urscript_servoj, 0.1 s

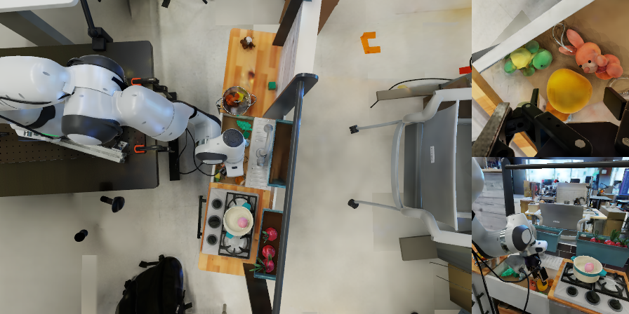R joints -1 78 -16 -75 -8 153 42, 644 -204 -36, -4 -32 -95, 62 74 -27, 78. Camera 660 -190 1092, 0 4 -100, 100 -2 0
servoj([-0.0181, 1.3653, -0.2714, -1.3132, -0.1431, 2.6775, 0.7367])
rq_move(19)

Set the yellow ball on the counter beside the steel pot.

servoj([-0.0306, 1.4358, -0.2802, -1.2321, -0.1482, 2.6790, 0.7362])
rq_move(18)
